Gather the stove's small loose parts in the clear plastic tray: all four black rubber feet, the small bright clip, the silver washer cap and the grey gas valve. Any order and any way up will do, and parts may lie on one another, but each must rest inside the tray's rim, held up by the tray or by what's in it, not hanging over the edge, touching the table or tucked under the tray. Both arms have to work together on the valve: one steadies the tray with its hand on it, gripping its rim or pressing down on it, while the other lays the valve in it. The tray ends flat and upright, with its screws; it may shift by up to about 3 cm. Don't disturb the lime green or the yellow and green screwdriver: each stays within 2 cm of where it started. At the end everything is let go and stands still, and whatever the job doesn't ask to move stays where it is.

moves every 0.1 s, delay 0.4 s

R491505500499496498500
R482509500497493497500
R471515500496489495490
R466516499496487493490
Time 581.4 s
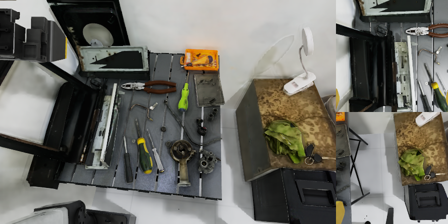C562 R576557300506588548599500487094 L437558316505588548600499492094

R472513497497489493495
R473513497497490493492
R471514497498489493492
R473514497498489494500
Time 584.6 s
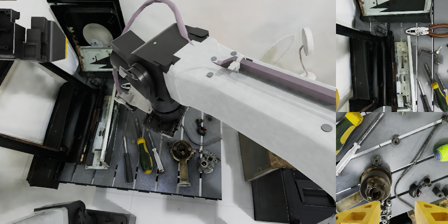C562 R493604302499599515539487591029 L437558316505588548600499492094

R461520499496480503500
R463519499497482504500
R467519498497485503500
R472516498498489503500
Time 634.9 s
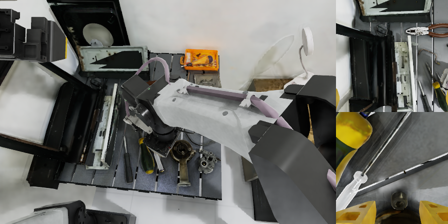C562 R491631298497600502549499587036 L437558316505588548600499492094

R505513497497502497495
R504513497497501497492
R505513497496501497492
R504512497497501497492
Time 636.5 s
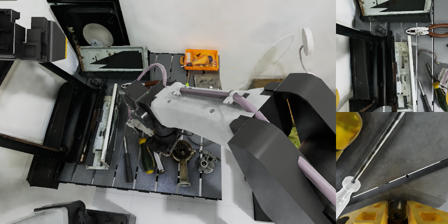C562 R492636297501600500550500586015 L437558316505588548600499492094

R493458511504497504500
R497453526505493505500
R499453541508488508500
R504459542508486507500
R509467541507483505500
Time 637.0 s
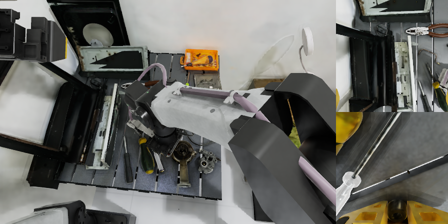C562 R493635297502600499551500586015 L437558316505588548600499492094

R511473541506482504500
R513479542506481503500
R516487542505481502500
R517491541504480501500
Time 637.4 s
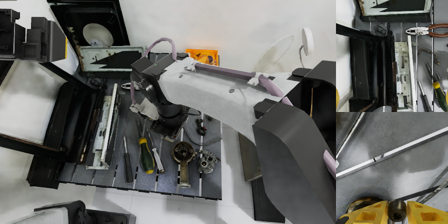C562 R497626306501600499545500589015 L437558316505588548600499492094

R517492540504480501500
R516492542504480501500
R516493541504479501500
R516495541504480501500
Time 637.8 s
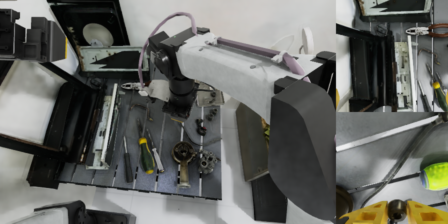C562 R503622318499600502533499594015 L437558316505588548600499492094

R509494528504484501500
R507496525504486501500
R505496523504487501500
R505498524503487501500
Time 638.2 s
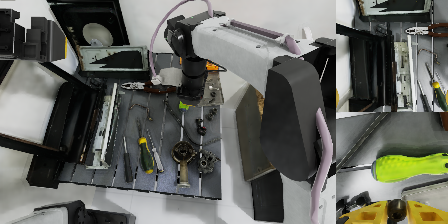C562 R510623329499600502520498598015 L437558316505588548600499492094

R507498522503489500500
R506497520503491501500
R501494514503493501500
R499494512503494501500
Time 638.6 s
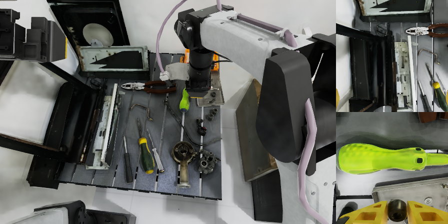C562 R514625338499600503507497600015 L437558316505588548600499492094

R499495511503495501500
R500497512503495501500
R501497513503496501500
R500497513503496501500
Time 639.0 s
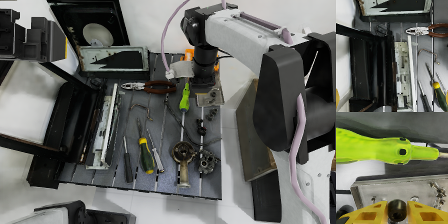C562 R517627342499600503501497600015 L437558316505588548600499492094

R499496513504496501500
R498494511504497501500
R498492509504497501500
R497492509504498501500
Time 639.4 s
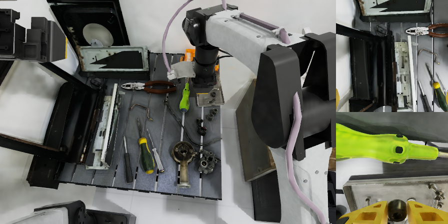C562 R518628343499600502499498600015 L437558316505588548600499492094

R497492509504498501500
R497492509504498501500
R497492509504498501500
R497492507503498501500
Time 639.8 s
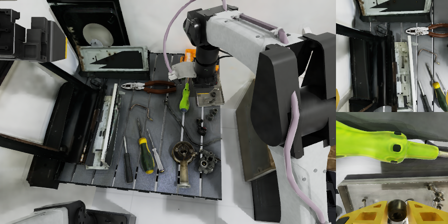C562 R519630343500600502497498600015 L437558316505588548600499492094

R498494505
R499497502
hold
hold
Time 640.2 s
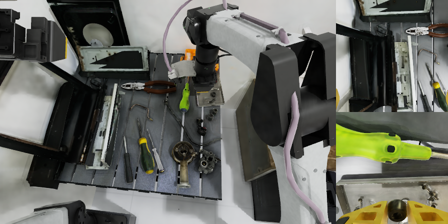C562 R518629345499600504496496600015 L437558316505588548600499492094

hold
R503506498498501500500
R505511497497501499500
R507518496495501499500
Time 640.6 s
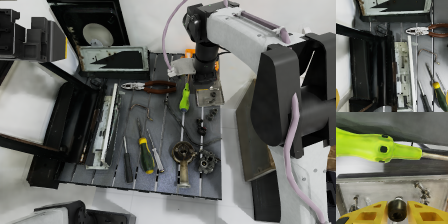C562 R518627346498600505495495600015 L437558316505588548600499492094

R507524494494501498500
R505522494494501498500
R503517494496500499500
R502511495
R502508496498500499500
R502507493497500499500
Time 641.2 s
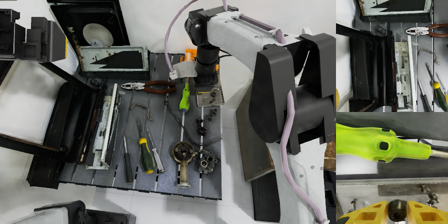C562 R520632345500600501496498600015 L437558316505588548600499492094

R502507494497500499500
R502506495497501499514
R502506495498501499508
R501505496
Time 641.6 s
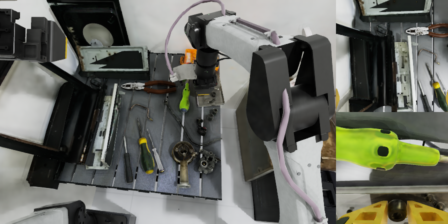C562 R520634345500600501496499600015 L437558316505588548600499492094

R501504496
R502504495
R502504496
R502504496
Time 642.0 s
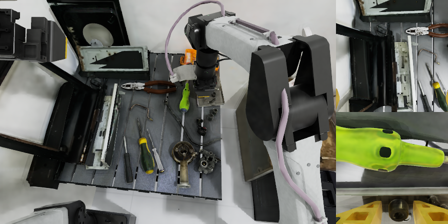C562 R520635345500600500496500600024 L437558316505588548600499492094

R501501496
R501499497499500500500
R500492499501500501500
R500485501503500501500
R499473503503500501500
R499461505503501501500
R496447498506505503500
R491439495511510505500
R492447478510513506517
R491457468509514506517
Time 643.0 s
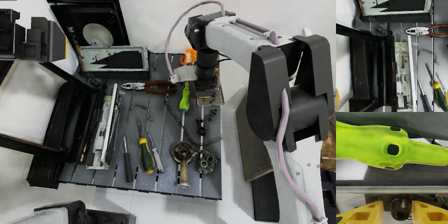C562 R521634343501600497496503600023 L437558316505588548600499492094

R489469464507512506509
R488478460505512506521
R489480460506512507520
R489480461506512507509
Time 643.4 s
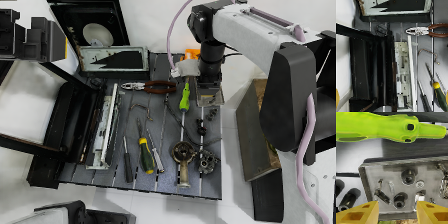C562 R521623338500600501505499600036 L437558316505588548600499492094

R489480461506513508521
R488482461506513508521
R489485461505513508509
R489487461505513508500
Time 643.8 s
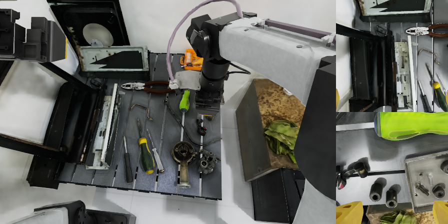C562 R520620324498600504515496599060 L437558316505588548600499492094

R489489461505513509500
R489490462504513508500
R490491466504512508500
R490492472504511508500
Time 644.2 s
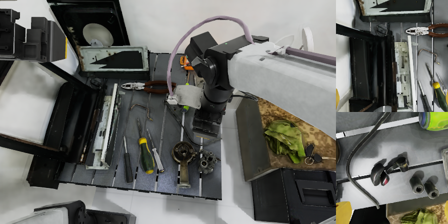C562 R519619310496600508527493596080 L437558316505588548600499492094

R492493478503509507500
R492493483503508506500
R492493487503506506500
R493492492503505505500
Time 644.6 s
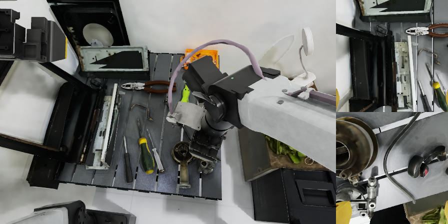C562 R518619297493599511537492593080 L437558316505588548600499492094

R493492494504503505500
R493493494504502504500
R494493493503502504500
R494493494503502504500
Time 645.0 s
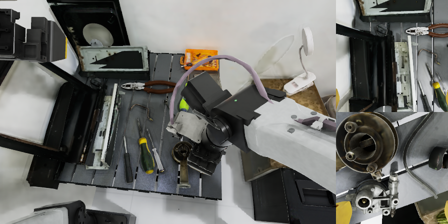C562 R517620291491599512543493590080 L437558316505588548600499492094

R494493495504502504500
R494493496504501504500
R495492498504501504500
R495491501504501503500
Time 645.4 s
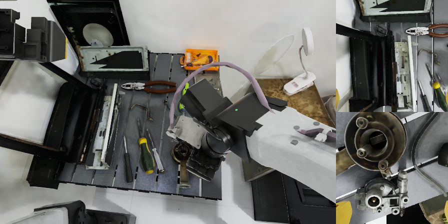C562 R517621288491599513546493589080 L437558316505588548600499492094

R495491502504500503500
R495491502504500503500
R495491502504500503500
R496492502503500502500
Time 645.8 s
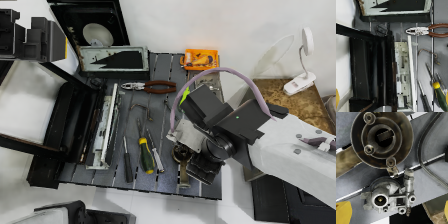C562 R517622286490599513547493588080 L437558316505588548600499492094

R498496501
R499498501
R499498501
R499498501
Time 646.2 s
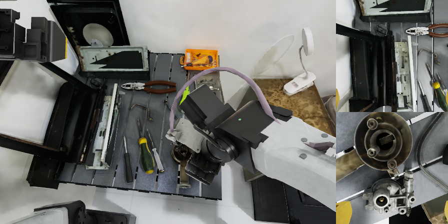C562 R516620287488598515547492588080 L437558316505588548600499492094

R499498501
hold
hold
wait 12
R502505499498500499500
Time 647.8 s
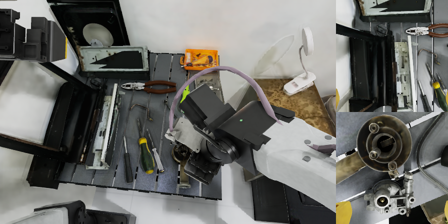C562 R515619287487598516547492588080 L437558316505588548600499492094

R504509498497500498500
R505515496495500496500
R507522495492500494500
R508528493490500492500
R509529492490500492500
R509527491490500492500
R510527491490500493500
R509523492492500494500
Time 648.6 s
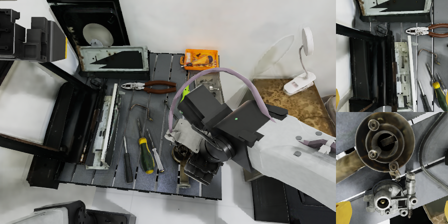C562 R516622286490599513547494588080 L437558316505588548600499492094

R508518493493500495500
R507514494495500496500
R506513494495500497500
R506511495496500497492
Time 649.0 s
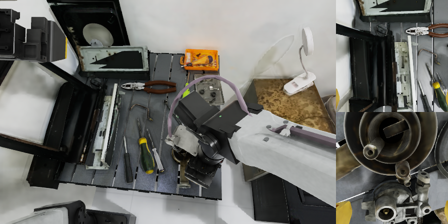C562 R517629284497600504546498589080 L437558316505588548600499492094

R505510495496500497492
R505509496497500498484
R505508496497500498484
R505508496497500498484
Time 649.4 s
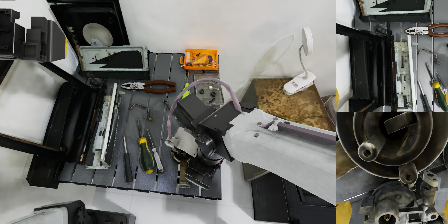C562 R518631284499600501546499589078 L437558316505588548600499492094

R505508496497500498484
R505508496497500498492
R504508495497500498492
R503505496498500499492 L507506501500504502493
